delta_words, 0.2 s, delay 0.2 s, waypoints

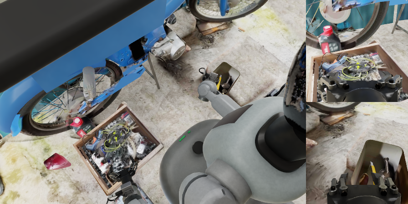R 379 1119 659, 33 67 66, 91 -4 -42, 57. L -163 1030 129, -35 58 74, 91 1 42, 97. Camera 1281, 0 92 40, 100 0 0

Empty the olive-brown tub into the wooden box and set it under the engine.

R left 6 down 22 away 28 tipnear 1 cw 18 tipright 1 close 12
